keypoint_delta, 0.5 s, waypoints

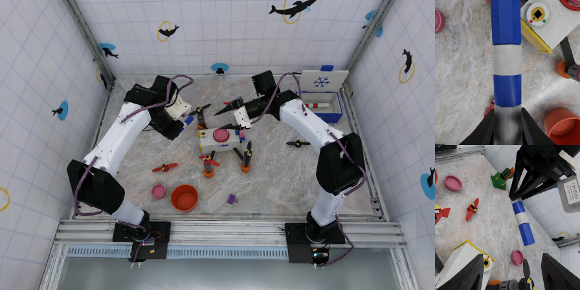R -4 701 489, -92 36 -12, -35 -68 64, 47. L -165 744 470, 15 97 20, 81 0 -59, 20. Camera 950, -2 87 49, 100 2 0

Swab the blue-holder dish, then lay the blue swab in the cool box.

R501495499502504498498497502 L509473480509493507548493492
